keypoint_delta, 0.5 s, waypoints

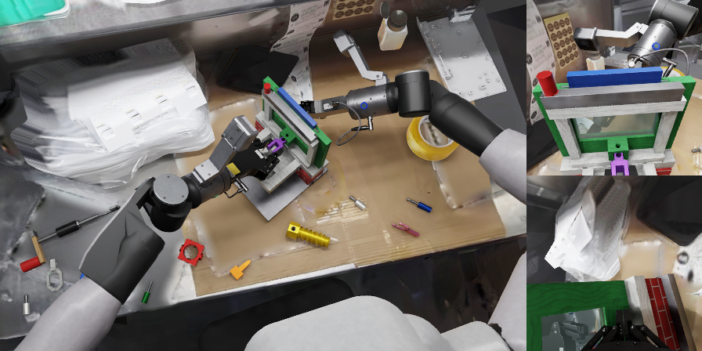R 50 991 446, -86 51 5, 51 84 21, 0. L 17 980 369, 67 50 55, 63 0 -77, 23. Camera 1099, 0 95 30, 100 0 0

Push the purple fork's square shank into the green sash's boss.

R500499500500501500500501500 L508500508486500518514500482
